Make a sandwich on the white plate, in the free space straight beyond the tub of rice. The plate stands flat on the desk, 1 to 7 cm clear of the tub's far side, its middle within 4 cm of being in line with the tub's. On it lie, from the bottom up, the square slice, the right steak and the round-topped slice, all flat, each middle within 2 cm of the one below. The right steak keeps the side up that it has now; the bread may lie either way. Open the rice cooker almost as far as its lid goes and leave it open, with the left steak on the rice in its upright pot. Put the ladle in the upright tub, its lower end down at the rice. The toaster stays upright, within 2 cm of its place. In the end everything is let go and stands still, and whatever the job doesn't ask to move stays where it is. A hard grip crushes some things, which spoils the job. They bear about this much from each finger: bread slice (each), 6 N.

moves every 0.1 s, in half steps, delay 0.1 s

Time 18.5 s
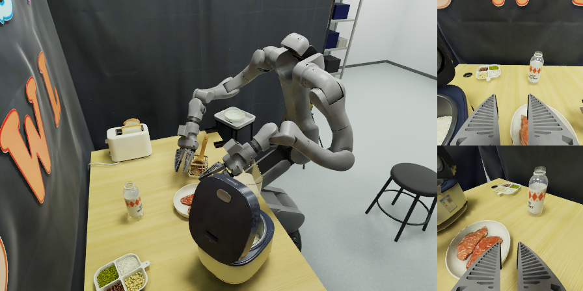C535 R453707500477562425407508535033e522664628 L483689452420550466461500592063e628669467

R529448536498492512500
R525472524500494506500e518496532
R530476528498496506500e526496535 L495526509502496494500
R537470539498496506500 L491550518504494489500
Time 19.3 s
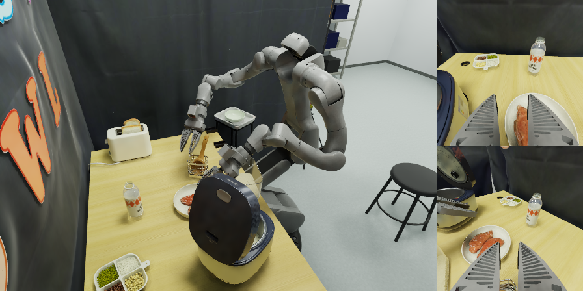C535 R461690515474556421405499531040e530657646 L481703457427559465457500590063e620674473

R543504539504498495500 L492534510503498492500e473516533
R546508538501498496508 L491532514505498493500e475516538
R548496549501498496507 L490546522508496490500
R561502561502498494505 L488556521507494488500
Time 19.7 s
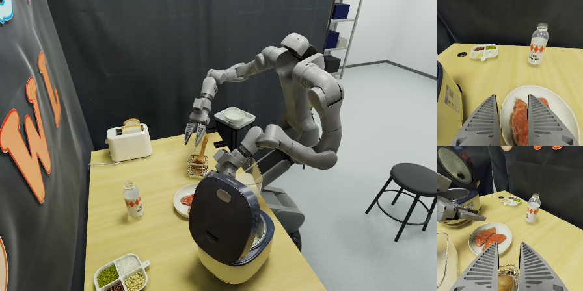C535 R466685524473556422405498531046e537652654 L479711459432565466455500589063e614677478

R551512540502498494500e554492528 L491536514503496492500
R556516540503498492507e558498521 L491536514505498493496
R547498551502500494507 L491546514505496491500e472510537
R556500561500500494505 L489554517506494489500e464510546
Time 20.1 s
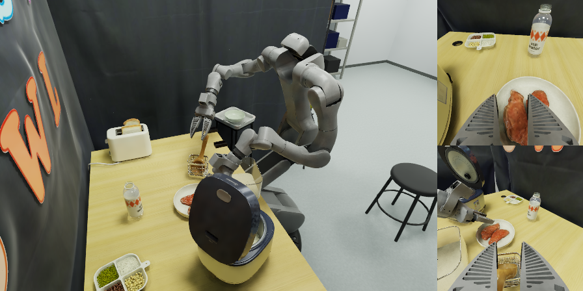C535 R474682535474556422405497530051e549649661 L477722462438571465452501588060e608679483

R546510542500500494500 L490538522507498492500
R546512542500500494508 L494514511
R543498552501500496507
R548502556500500494505
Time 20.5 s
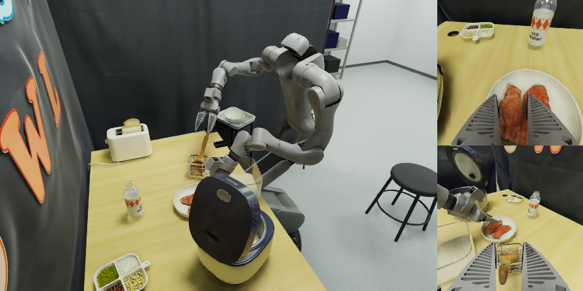C535 R480680544474557422405498530057e560647664 L476725464440573467451500587060e605680487

R535508532
R520520527 Le500502517
R511524529 Le499502519
R510526531 L501500504
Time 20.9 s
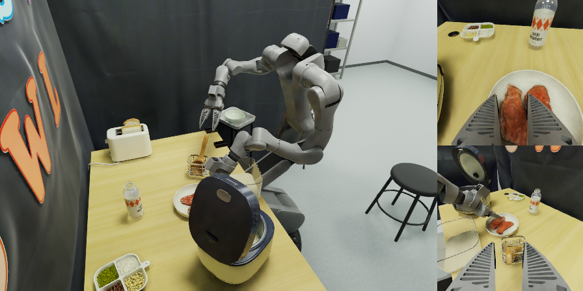C535 R483682550475557422404499529058e570646665 L476725464440573467452500587060e605680488

R510522525
R510518521
R508516518
R505514515
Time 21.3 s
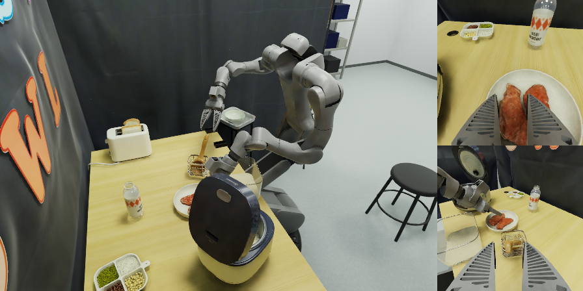C535 R484685554476557422404500530058e575645665 L476725464440573467451500587060e605680489

R504512512
R504510512
R506510513
R507510511
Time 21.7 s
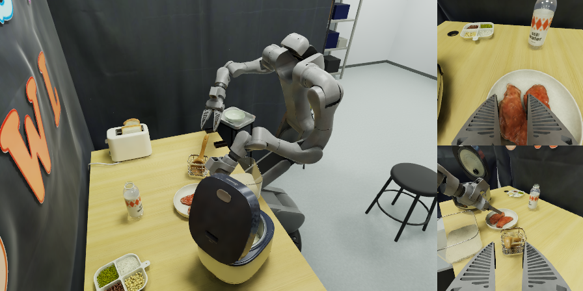C535 R485686556476557422404500530058e577645665 L476725464440573467451500587060e605680490

R505510510
R504508506 Le500500511
R503506503 Le500500511
R504504501 L499500504
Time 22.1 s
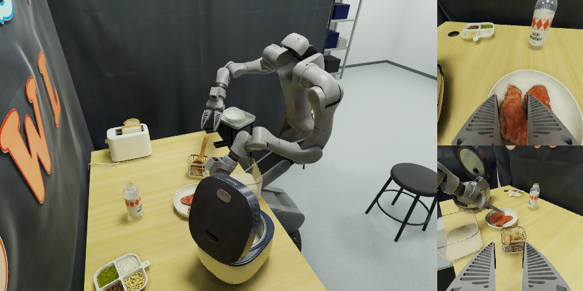C535 R485687557476557422405500530058e578644665 L476725464440573467451500587060e605680490

R504504501
R504504501
R504504501
hold
hold
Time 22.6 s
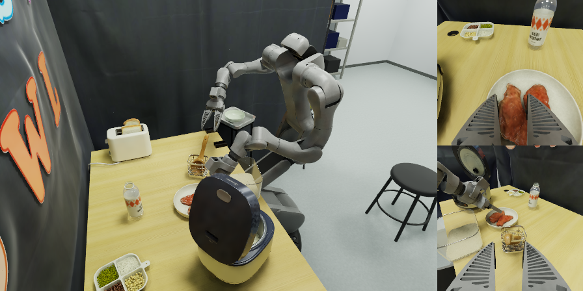C535 R485687557476557422405500530058e578644665 L476725464440573467451500587060e604680491

hold
hold
R492516480500500500496 L488514491501498496500
R485532460 L475528482505498491500
R475534452501500503491 L468530478506498489490
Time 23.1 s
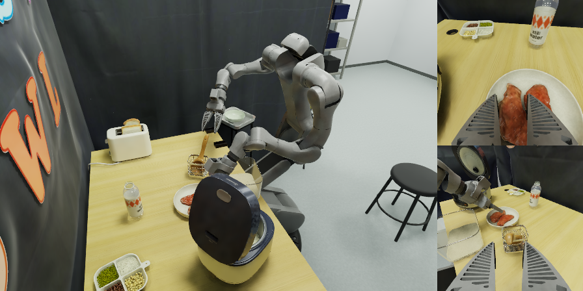C535 R485691553477557421405502530054e576645665 L475728462443575467450500587060e601680490

R472530454501500504494 L463526484505500491490
R474526454501500504493 L475522493501500492495
R475522457 L488520498498500493500
R476516466 L496520499495500492500
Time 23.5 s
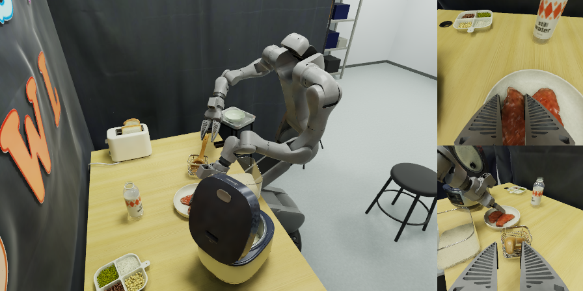C535 R482699543476558422405501530045e568649663 L470734460448579468451503587049e592679489

R479512471 L499522497495500492500
R485504484 L499512497498500495500
R489496494 L501508498
R494496500500502500460 L504506499499500497460
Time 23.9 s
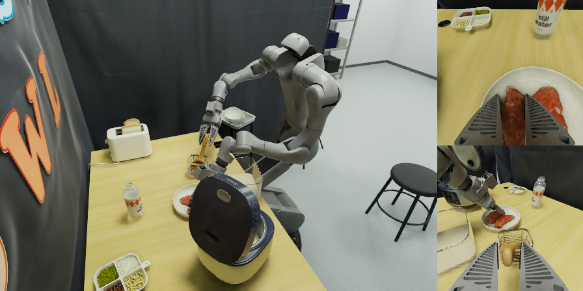C535 R480700541476558422405500530036e564650662 L469735460450580467451505587046e589679489

R494496498500502500460 L506506500499500497460
R494496498500500500473 L507506498499500497460
R496496499500500500473 L507506498499500497460
R499498497500500500473 L507506498499500497460
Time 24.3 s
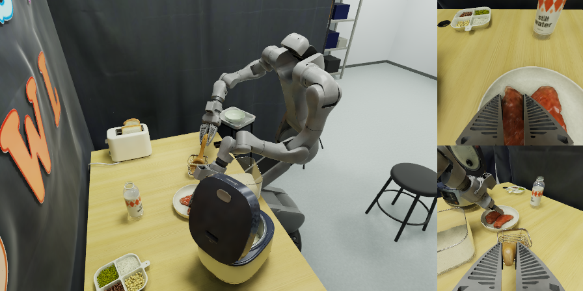C535 R480700541475558422405500530027e564650662 L469735460450580467451505587043e589679489

R501470498 L507494498
R502442501 L507482498
R501426504 L504458499500500506490
R505426504 L501440503498500516490
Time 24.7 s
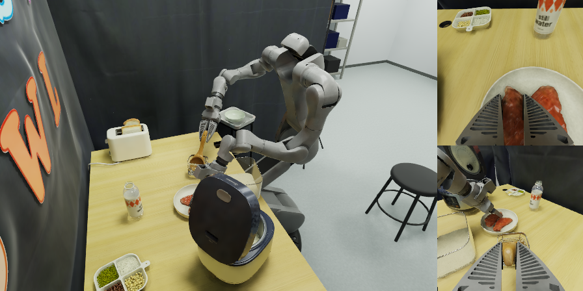C535 R479691541475558422405500531027e561649663 L470731460449579466451505587043e590679490

R506418507 L506436502499500521490
R505410508 L507436505498500523490
R504430506 L506460502499500515490
R501454503 L503488503
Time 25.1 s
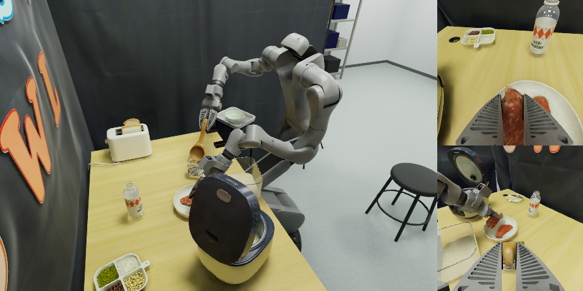C535 R481674543475558422405500530027e556649663 L471719460440572465451501587043e597680490

R499470502
R499474502
R499480502
R497484503
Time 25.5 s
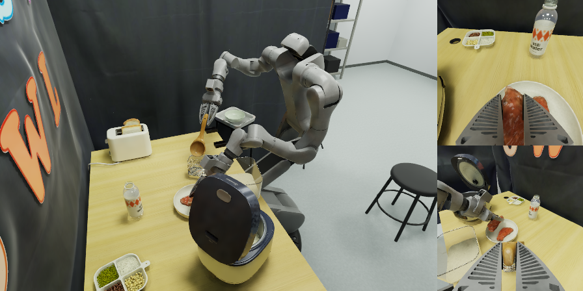C535 R481670543476558422405501530027e553648662 L471719460439572465451500587043e598680490

R497486503
R497488501
R497488501
R497488503
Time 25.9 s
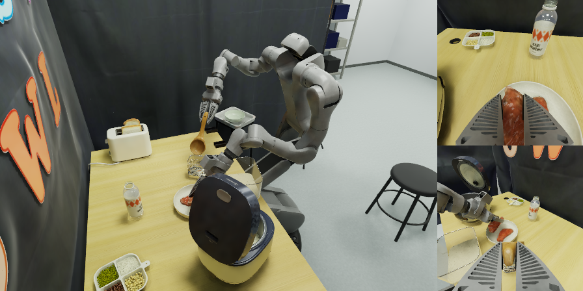C535 R481668543476558422405501530027e552648662 L471719460439572466451500587043e598680490

R497488503e497484509
R497492501e499486508
hold
hold
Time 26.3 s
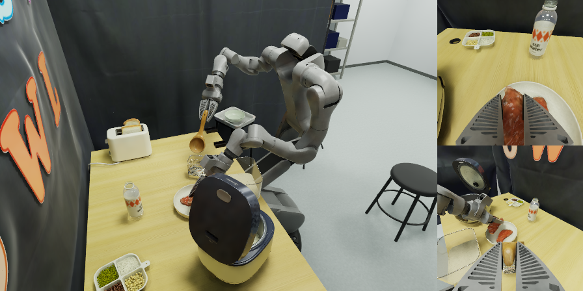C535 R481666543475557422405500530027e551646663 L471719460439572466451500587043e599680488

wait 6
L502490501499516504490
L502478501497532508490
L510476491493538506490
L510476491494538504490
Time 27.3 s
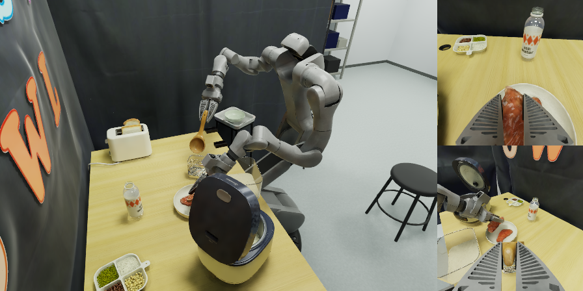C535 R481666543475558422405500530027e551646663 L470715462430568477467498594041e605677477

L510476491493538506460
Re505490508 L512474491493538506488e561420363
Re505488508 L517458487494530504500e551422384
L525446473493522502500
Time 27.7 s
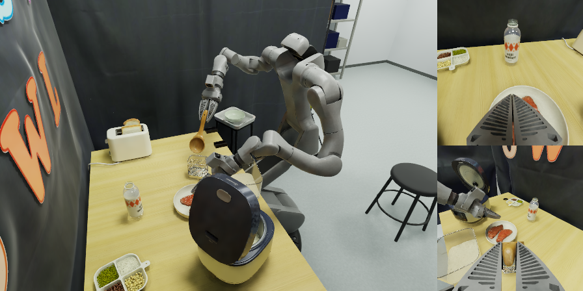C535 R481666544475558422405500530027e551645664 L472708461424564494491498600000e614668458

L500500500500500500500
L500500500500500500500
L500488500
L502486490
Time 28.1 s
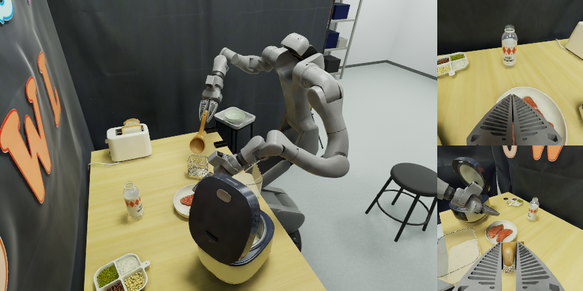C535 R481666543475558422405500530027e551645664 L472704460422563496494499600000e616664452

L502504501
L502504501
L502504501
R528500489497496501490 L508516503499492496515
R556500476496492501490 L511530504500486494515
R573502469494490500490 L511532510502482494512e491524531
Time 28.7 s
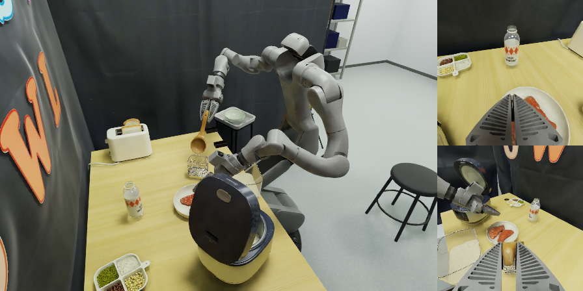C535 R485666541477556421404500528027e554646664 L473707461424565493490499600012e616665454

R547502481496494501490 L507520505501488496500e497506508
R547502481496494501490 L506522500501486496516
R560500475494492500490 L510528497499482496516
R576502468492490499490 L511534506502482494510e489520530
